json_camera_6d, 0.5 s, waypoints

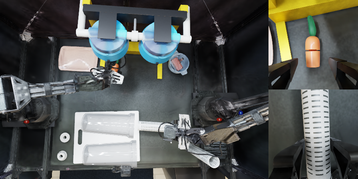R 197 197 747, -29 11 95, 6 -99 13, 48. L -119 -98 800, 10 -34 94, 96 28 0, 60. Camera 856, 5 -14 -99
{"right": {"position": [0.197, 0.197, 0.747], "rotation": [-0.956, -0.098, -0.276, 0.064, -0.989, 0.131], "gripper": 0.048}, "left": {"position": [-0.119, -0.098, 0.800], "rotation": [0.263, -0.899, -0.351, 0.960, 0.280, 0.003], "gripper": 0.060}}

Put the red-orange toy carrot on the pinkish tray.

{"right": {"position": [0.114, 0.196, 0.761], "rotation": [-0.936, -0.114, -0.332, 0.071, -0.988, 0.139], "gripper": 0.030}, "left": {"position": [-0.115, -0.113, 0.850], "rotation": [0.253, -0.902, -0.350, 0.963, 0.268, 0.007], "gripper": 0.061}}
